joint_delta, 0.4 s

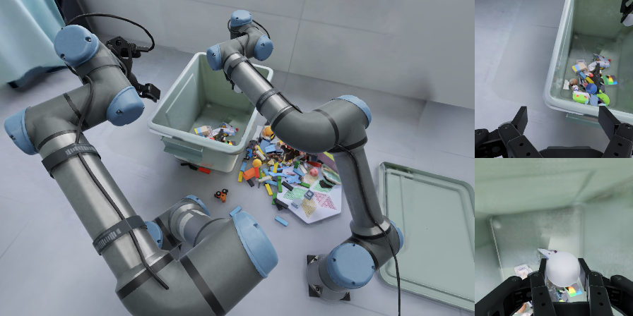R joints -51 -136 -41 -93 90 56, 704 90 223, 0 0 -100, -31 -95 0, 41. L joints -45 -53 -109 -85 70 41, 373 366 433, 49 0 -87, -1 -100 -1, 88. Camera -185 27 980, 56 3 -83, 10 -99 3

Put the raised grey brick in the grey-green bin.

R508567450482500510515
